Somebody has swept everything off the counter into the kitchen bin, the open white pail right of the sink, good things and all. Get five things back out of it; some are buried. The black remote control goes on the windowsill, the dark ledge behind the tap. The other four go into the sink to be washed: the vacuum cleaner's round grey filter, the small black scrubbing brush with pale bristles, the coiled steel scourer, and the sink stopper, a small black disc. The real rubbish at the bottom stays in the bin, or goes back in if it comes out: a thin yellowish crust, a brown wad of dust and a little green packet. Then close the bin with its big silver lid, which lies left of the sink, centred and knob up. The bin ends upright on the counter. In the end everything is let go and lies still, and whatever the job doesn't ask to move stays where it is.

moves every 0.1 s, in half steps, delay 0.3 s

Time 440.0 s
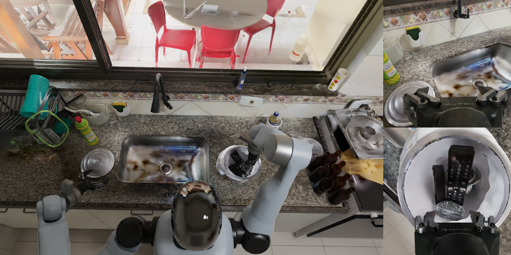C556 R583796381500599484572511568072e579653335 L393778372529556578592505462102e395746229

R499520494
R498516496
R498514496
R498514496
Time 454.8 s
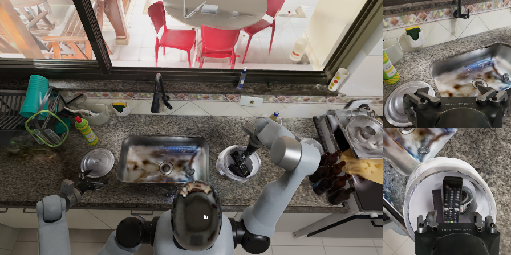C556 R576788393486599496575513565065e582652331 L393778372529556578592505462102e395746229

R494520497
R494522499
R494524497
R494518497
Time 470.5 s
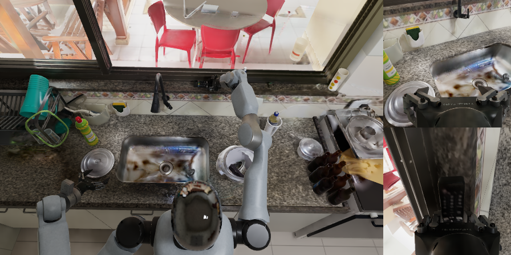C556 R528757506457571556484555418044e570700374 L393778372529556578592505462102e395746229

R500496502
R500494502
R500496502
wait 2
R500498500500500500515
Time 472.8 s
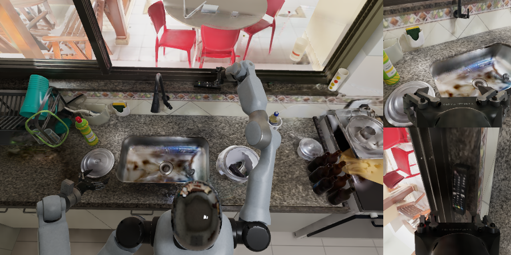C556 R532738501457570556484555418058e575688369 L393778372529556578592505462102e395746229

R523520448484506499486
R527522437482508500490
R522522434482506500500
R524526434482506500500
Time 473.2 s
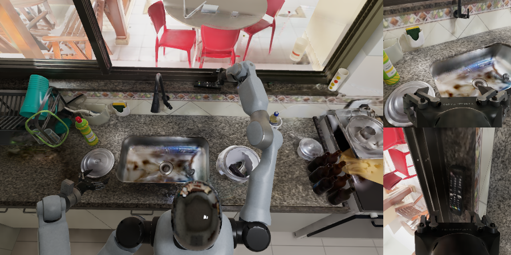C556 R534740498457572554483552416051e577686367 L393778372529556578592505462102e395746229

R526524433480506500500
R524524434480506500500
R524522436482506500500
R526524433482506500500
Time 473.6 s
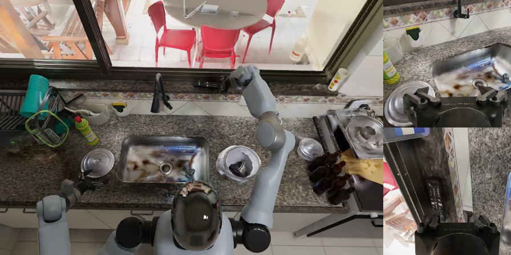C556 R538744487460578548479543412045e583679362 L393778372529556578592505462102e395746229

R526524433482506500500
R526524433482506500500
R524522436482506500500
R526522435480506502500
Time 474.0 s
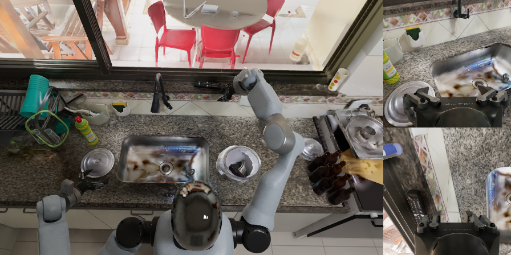C556 R544749472462585537474529408045e588674356 L393778372529556578592505462102e395746229

R526522435480506502500
R529524437482506500500
R524522436482506500500
R526522433482508500500
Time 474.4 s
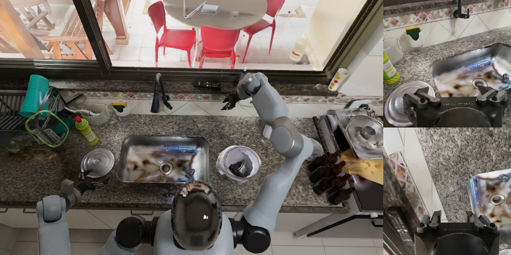C556 R549753459463589527470516406045e593671351 L393778372529556578592505462102e395746229

R526522435482508500500
R526524435480506500500
R526524435480506500500
R526522435482506500500e500484480
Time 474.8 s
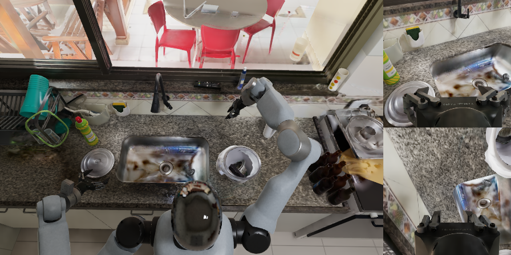C556 R554757448464591519465505406045e596669347 L393778372529556578592505462102e395746229

R526522435482506500500e498482480
R528524435482506500500
R526524435482508500500
R526522435482508500500
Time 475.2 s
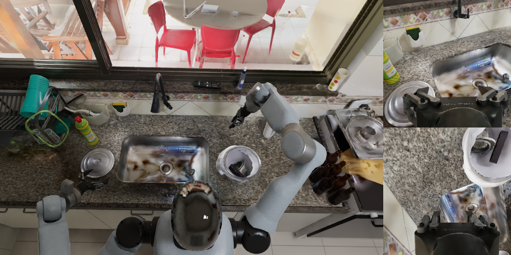C556 R559762435464593507461492408045e598667343 L393778372529556578592505462102e395746229

R524522436482506500500
R526522435480506500500
R528524435480506500500e497490490
R527526437482506500500e495490490
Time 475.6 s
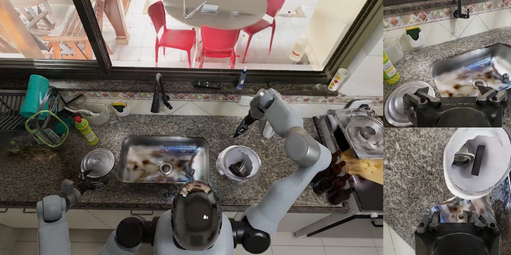C556 R565767420465593496456479413045e600665339 L393778372529556578592505462102e395746229

R525530438484506499500
R517536440484506499500
R515542440484506499500
R507550447486506501500
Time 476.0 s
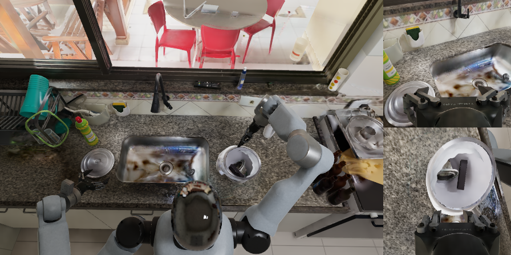C556 R570772407464592485452468418045e601664337 L393778372529556578592505462102e395746229

R504558451486506501500e497508512
R498558460490502501500e492508519
R496552472494500499500
R492542479
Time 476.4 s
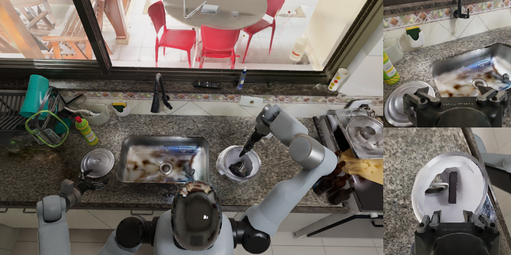C556 R572781397463590478449460424045e603665337 L393778372529556578592505462102e395746229

R495524486
R495520492
R494522497
R493522493
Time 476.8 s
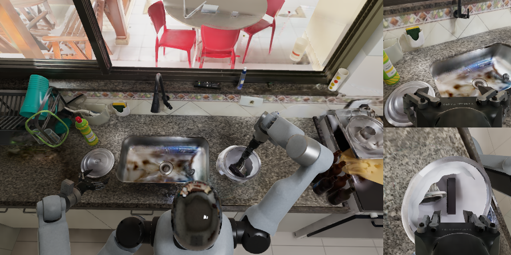C556 R571789392463590475448458426045e602667340 L393778372529556578592505462102e395746229

R493518495498500500500
R494514497
R496514498
R496512498
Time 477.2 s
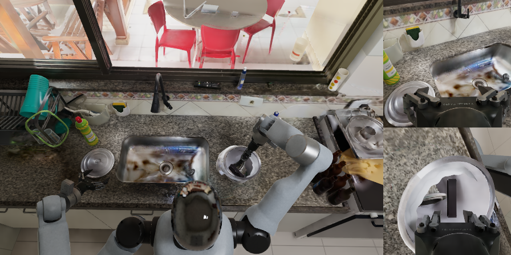C556 R571794391463589474448457426045e603668341 L393778372529556578592505462102e395746229

R496512496
R494512497
R496508498
R498504498
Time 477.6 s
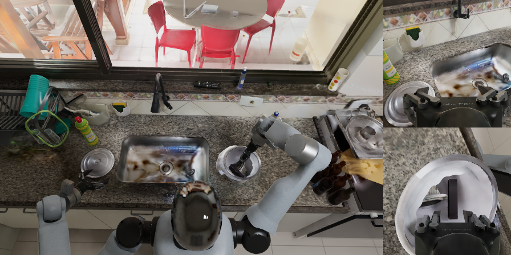C556 R570796390463589474447457427045e603669342 L393778372529556578592505462102e395746229

hold
hold
R489518493500500498500
R483530487502500496500
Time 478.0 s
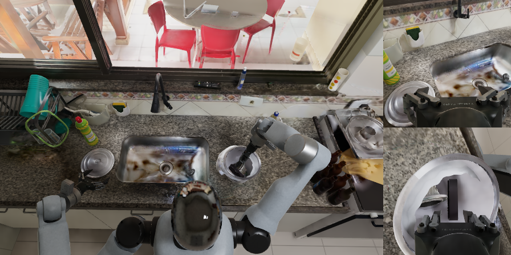C556 R569797390463589474447457427045e603670343 L393778372529556578592505462102e395746229

R480532480500500496500
R487518487
R491516491
R493518495
R491518493
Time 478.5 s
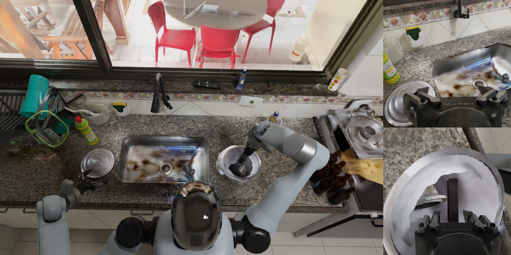C556 R567802388465590475446459427045e602670344 L393778372529556578592505462102e395746229

R491516495
R493512495
R495512494e489500507
R494512497e489500507
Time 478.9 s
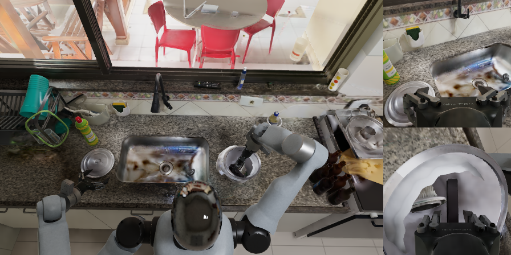C556 R565805387465590475446459427045e602671345 L393778372529556578592505462102e395746229

R497514494
R497510494
R498504498
hold
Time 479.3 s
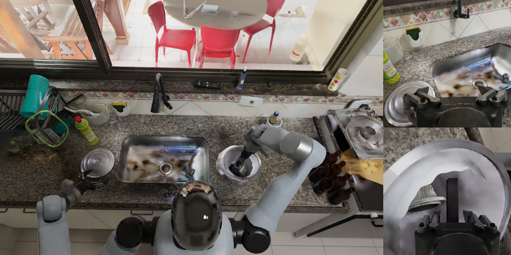C556 R564808387465590475446459427045e601672346 L393778372529556578592505462102e395746229

hold
hold
R500500500500500498460
R500500500500500498460
R500500500500500500465
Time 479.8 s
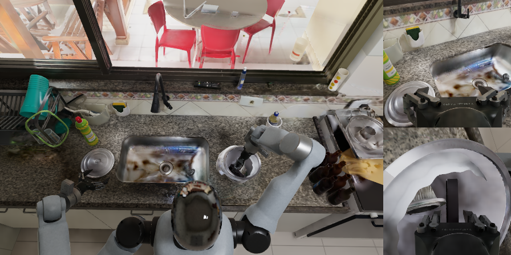C556 R564808386465590474446458427045e601672347 L393778372529556578592505462102e395746229

R500500500500500500476
R500500500500500500476
R500500500500500500477
hold
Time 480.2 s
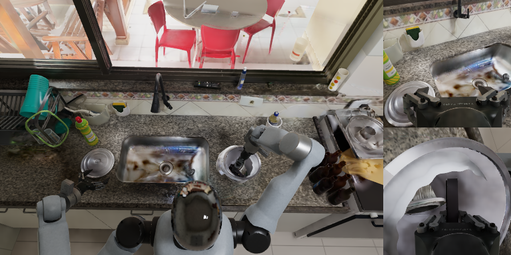C556 R564808386466590474446459427023e601672347 L393778372529556578592505462102e395746229

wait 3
R500486500
R500472500
R502436502
R504410504
R502392520
R498388528e453448464
R497388536e445452471
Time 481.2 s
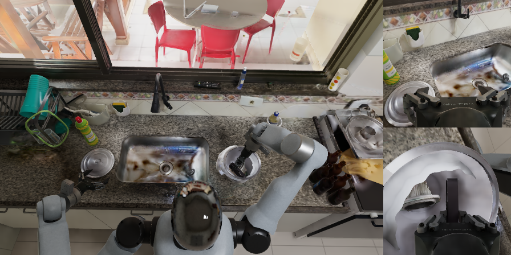C556 R564800386465590474446458427023e599668343 L393778372529556578592505462102e395746229

R499388538
R502434528
R505478516
hold
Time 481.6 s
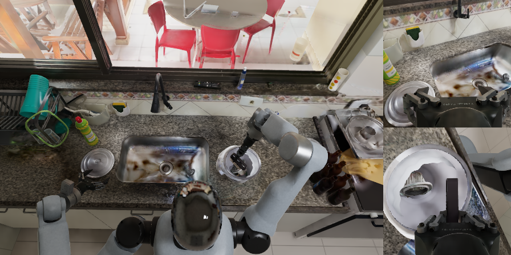C556 R562778390465590473447457427023e593659336 L393778372529556578592505462102e395746229

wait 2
R477500516504500498490
R453498532506498497490
R437498540508496497490
R439500542508496497490
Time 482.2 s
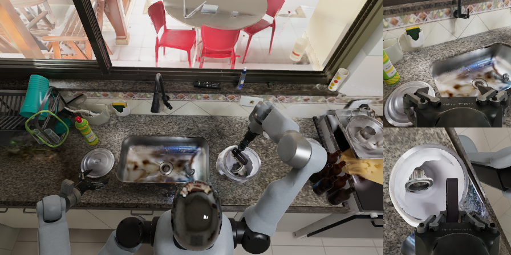C556 R562772393466591475446459427023e590657335 L393778372529556578592505462102e395746229

R441500541508496497490
R441500541508496497490
R439504542508496497490
R439510542508496497490
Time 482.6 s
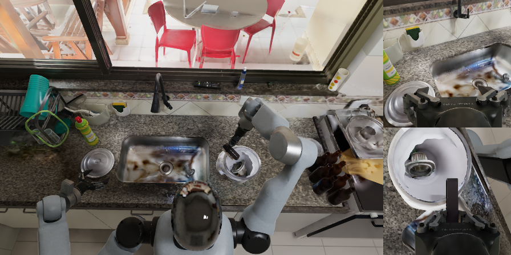C556 R551772401468592479446464424023e584657339 L393778372529556578592505462102e395746229

R441516539508496497490
R443520539508496497490e481520530
R445528537508496497490e487522531
R445534535508496499490
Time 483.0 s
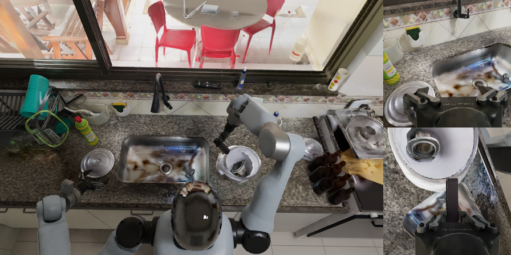C556 R541773408470594483447469421023e578658343 L393778372529556578592505462102e395746229

R447540531508496497490
R451546531510496497490
R454552526510496497490e491530533
R460556522508496497490e499536534
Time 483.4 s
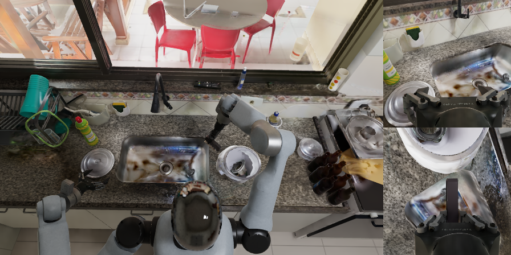C556 R529779417472595488449475418023e573663350 L393778372529556578592505462102e395746229

R463558517506496499490
R468562519506496499490
R469566515506496497490
R473568512508498497490e503542532
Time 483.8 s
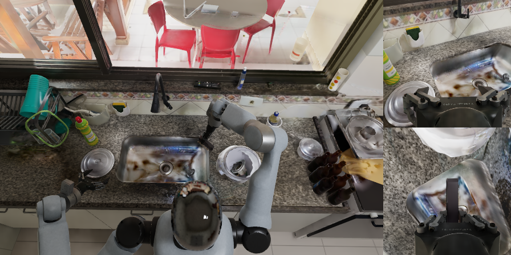C556 R520790422475597494450482415023e570669356 L393778372529556578592505462102e395746229

R475568510508498499490e513546531
R476568504504496500490
R476570506506496499490
R477568510508496499490e503550530
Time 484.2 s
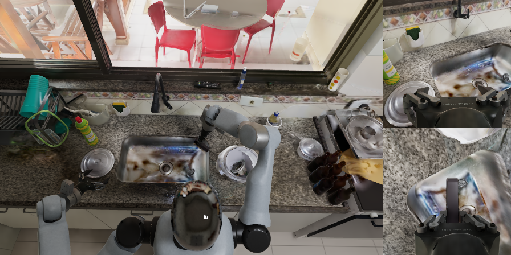C556 R515803426477597500451488413023e568677363 L393778372529556578592505462102e395746229

R479568508506498497490e507556530
R476568506504498500490
R477568508506498499490
R477570510506496497490
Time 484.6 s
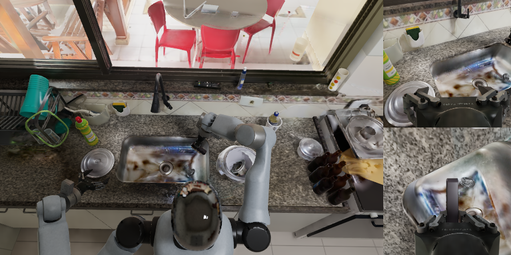C556 R512817428478598504454493412023e568686368 L393778372529556578592505462102e395746229

R477570508506496497490e500566524
R481570512506498499490e510570523
R480570504502500502490
R482570506504500500490
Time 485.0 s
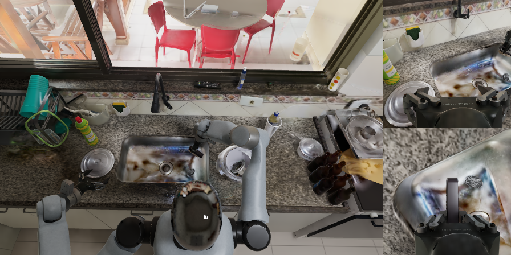C556 R508831430480598508455498411023e566696373 L393778372529556578592505462102e395746229

R484564505
R490556503e507560511
R494544505e515556509
R492524503
